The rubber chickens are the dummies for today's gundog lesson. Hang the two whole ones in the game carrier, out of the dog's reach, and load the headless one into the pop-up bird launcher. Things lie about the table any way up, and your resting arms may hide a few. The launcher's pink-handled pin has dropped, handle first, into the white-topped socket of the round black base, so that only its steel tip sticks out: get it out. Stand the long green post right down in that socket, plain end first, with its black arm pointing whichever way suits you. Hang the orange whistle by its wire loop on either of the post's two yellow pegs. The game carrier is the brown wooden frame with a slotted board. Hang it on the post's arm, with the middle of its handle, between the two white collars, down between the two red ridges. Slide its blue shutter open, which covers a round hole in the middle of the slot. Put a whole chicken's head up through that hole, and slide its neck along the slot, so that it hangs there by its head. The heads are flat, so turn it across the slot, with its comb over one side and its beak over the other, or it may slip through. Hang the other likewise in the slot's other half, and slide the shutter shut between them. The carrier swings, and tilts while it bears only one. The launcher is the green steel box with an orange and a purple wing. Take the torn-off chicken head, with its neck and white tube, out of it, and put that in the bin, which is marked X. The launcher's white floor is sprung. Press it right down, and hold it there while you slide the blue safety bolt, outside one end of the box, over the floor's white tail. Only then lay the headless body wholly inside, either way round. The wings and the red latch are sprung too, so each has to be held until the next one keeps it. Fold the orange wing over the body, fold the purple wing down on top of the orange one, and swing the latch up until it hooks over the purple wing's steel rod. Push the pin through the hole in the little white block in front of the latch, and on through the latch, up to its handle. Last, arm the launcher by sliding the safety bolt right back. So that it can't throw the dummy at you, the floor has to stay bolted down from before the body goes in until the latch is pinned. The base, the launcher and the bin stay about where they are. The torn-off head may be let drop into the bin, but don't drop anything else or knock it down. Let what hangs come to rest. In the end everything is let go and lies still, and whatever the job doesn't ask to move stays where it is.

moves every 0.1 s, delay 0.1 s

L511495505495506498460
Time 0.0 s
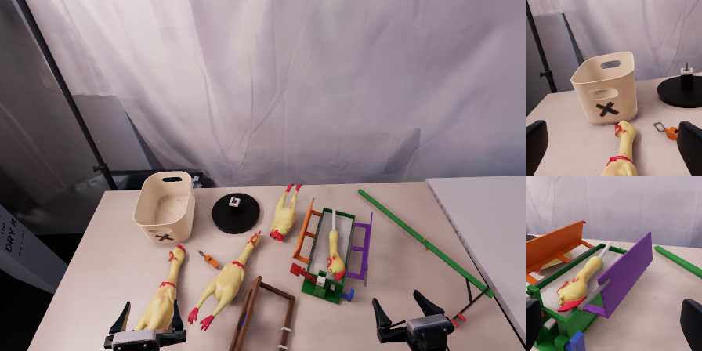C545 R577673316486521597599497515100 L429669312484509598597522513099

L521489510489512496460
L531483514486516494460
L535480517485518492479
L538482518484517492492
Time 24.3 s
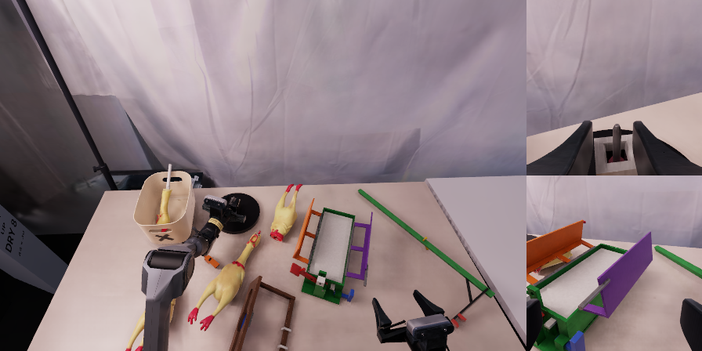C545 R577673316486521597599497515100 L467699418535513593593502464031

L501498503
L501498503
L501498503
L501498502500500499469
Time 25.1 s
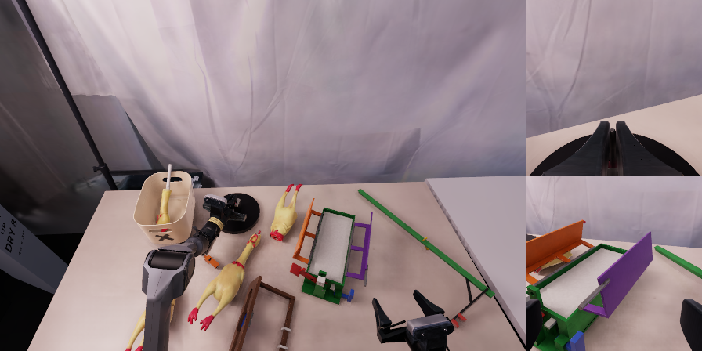C545 R577673316486521597599497515100 L467699419535513593593501464005

L500500500500500500495
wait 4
L500486500
L500472499
L499459499
L499451499
L508453495498500500495
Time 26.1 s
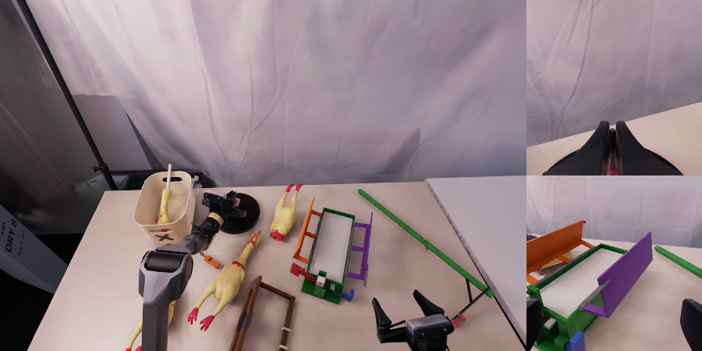C545 R577673316486521597599497515100 L467689419535514593594501465005

L517458491495501500495
L527466485491501499495
L535473479489501498495
L537479476487500497495
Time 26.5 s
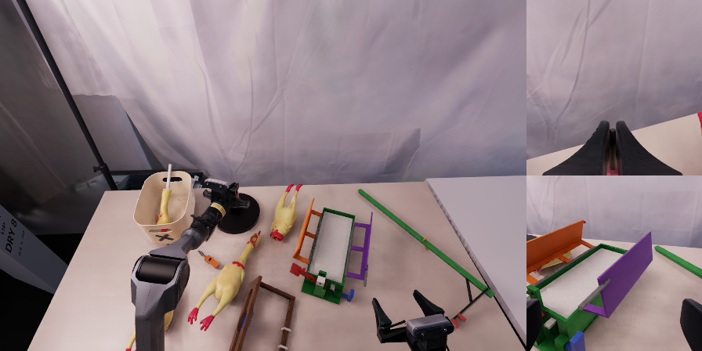C545 R577673316486521597599497515100 L474678416535521591594496465005

L524486483491500498495
L519489479490498497495
L519488474488497497495
L520487469487497497496
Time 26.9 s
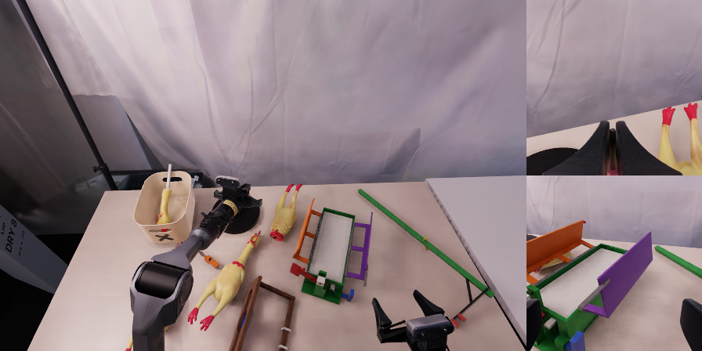C545 R577673316486521597599497515100 L483675409534532588594489468005

L521490463485496496496
L518494460484495496496
L514498463485495497496
L511502462485495497496
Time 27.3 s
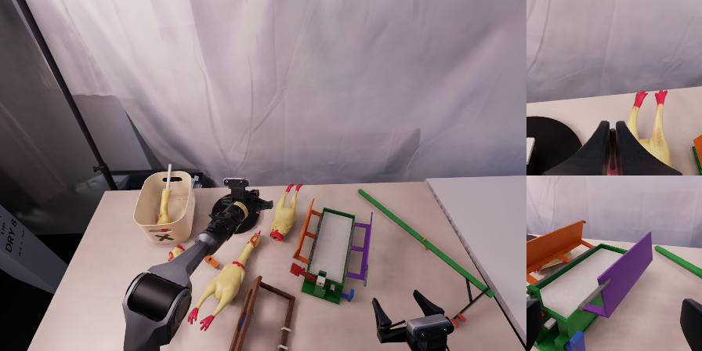C545 R577673316486521597599497515100 L490671399532543584594481473005

L510505460484494497496
L509506463485495497496
L509508462485495498496
L509510460485496499496
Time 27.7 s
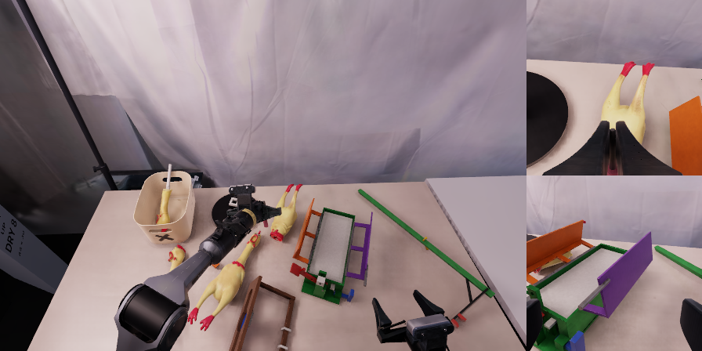C545 R577673316486521597599497515100 L496673386529557577595473484005

L508511462485495498496
L509513461485496498496
L509515460484496499496
L510515460484497499496
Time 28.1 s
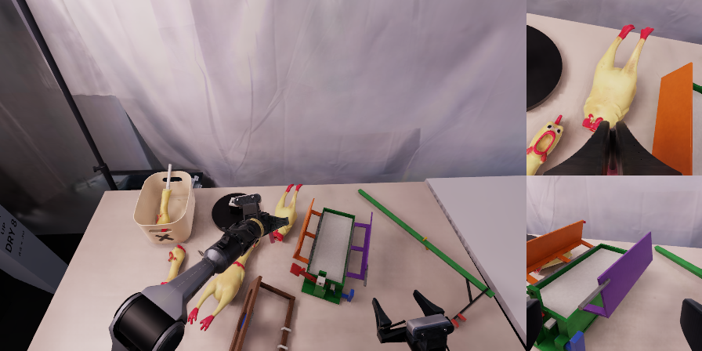C545 R577673316486521597599497515100 L500677373527568568595468494005

L510516460484497500496
L511517459484497500496
L511518459484498500496
L512519459484498499496
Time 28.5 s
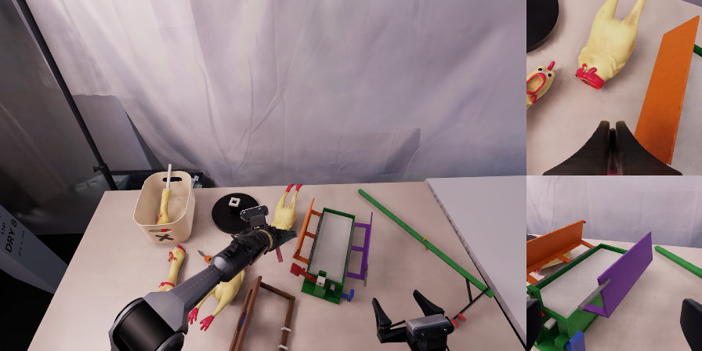C545 R577673316486521597599497515100 L505682361526579555594467502005

L513519459485498499496
L514519459484498499496
L508513471489499500496
L509514472489499500496
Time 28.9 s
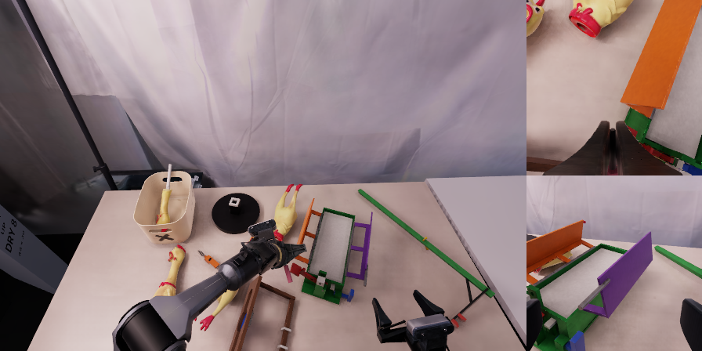C545 R577673316486521597599497515100 L511687349527586542593466509005

L511517470488499500496
L515521464485498499496
L510518472488499500496
L511519473488498500496
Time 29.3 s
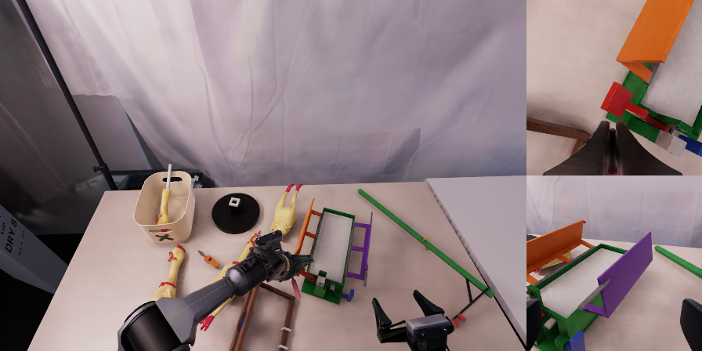C545 R577673316486521597599497515100 L516691339529590532593465515005

L513521471487498499496
L517523466485497499496
L512517474489498499496
L514519476489497499495
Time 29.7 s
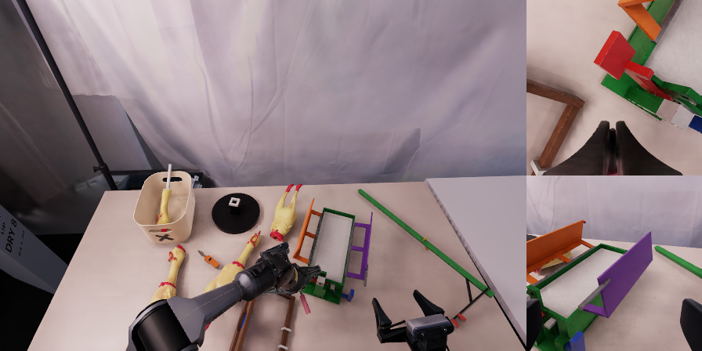C545 R577673316486521597599497515100 L520697332530593521592466521005

L517522475488495498495
L520525472487494497495
L522528476487492496495
L521528482489492495495
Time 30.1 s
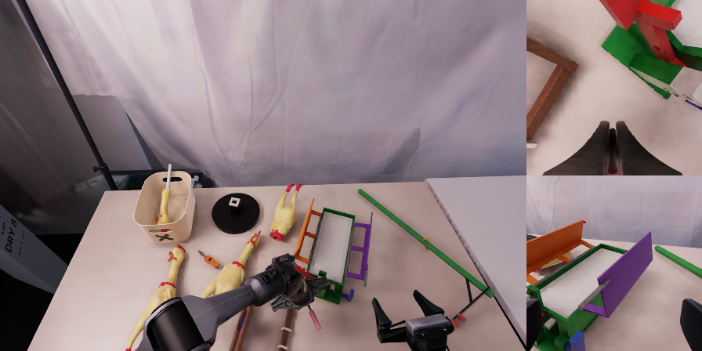C545 R577673316486521597599497515100 L527705322532594509589467532005

L518527486491492496495
L513520491494494497495
L506519495497496499495
L502518498
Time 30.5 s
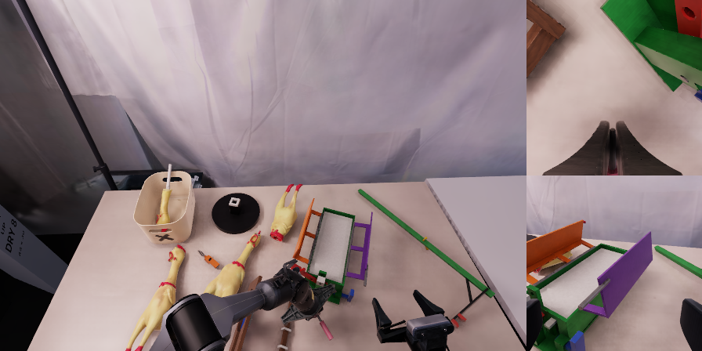C545 R577673316486521597599497515100 L533712319535593504585466541005

L500518499
L498517499
L498515498
L498513499
